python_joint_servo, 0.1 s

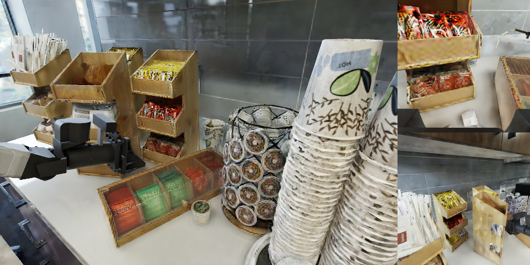R joints -6 88 53 20 6 1, 464 -66 81, 94 -21 -25, -21 -98 1, 41. Camera 117 -537 440, 74 52 -43, 57 -82 -2
arm.servo_j([-0.105, 1.532, 0.924, 0.349, 0.107, 0.017])
arm.gripper.move(0.041)

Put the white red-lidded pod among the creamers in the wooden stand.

arm.servo_j([-0.125, 1.686, 1.043, 0.297, 0.094, -0.011])
arm.gripper.move(0.046)
